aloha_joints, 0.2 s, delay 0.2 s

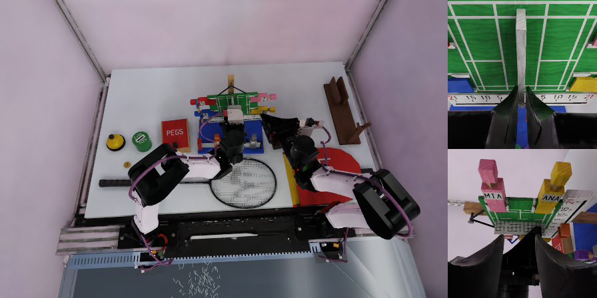R joints 31 75 20 54 15 84, 332 -114 210, 96 28 1, 3 -9 -100, 35. L joints -56 110 55 54 -52 -7, 379 -11 174, 100 -6 0, -6 -99 9, 6. Camera -184 38 978, 47 -1 -88, -4 -100 -2
[-0.969, 1.924, 0.961, 0.943, -0.910, -0.114, 0.07, 0.543, 1.303, 0.348, 0.943, 0.260, 1.463, 0.40]

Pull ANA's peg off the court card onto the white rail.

[-0.969, 1.924, 0.961, 0.943, -0.910, -0.114, 0.00, 0.534, 1.427, 0.318, 1.087, 0.495, 1.483, 0.40]
